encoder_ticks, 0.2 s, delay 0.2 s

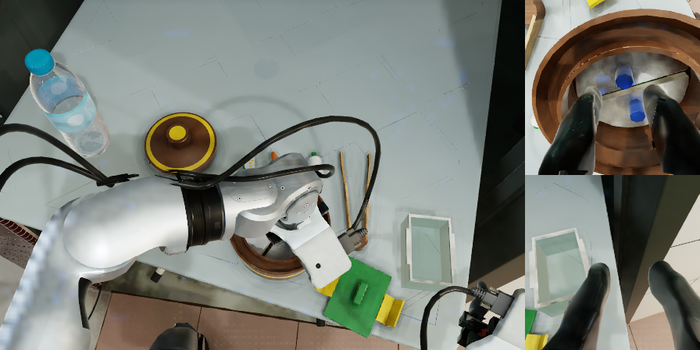R joints 38 -55 -24 -44 74 27 -39, 230 -300 109, 82 -32 -47, -36 -93 0, 25. L joints -94 13 -90 25 -13 16 -69, 296 -47 84, 7 -4 -100, -63 77 -8, 29. Camera 88 -32 681, 43 5 -90, 11 -99 0
2486,1427,1774,1546,2894,2355,1605,25,978,2197,1021,2334,1902,2231,1268,29

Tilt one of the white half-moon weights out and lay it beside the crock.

2486,1427,1774,1546,2894,2355,1605,26,1012,2176,1001,2354,1919,2222,1298,28
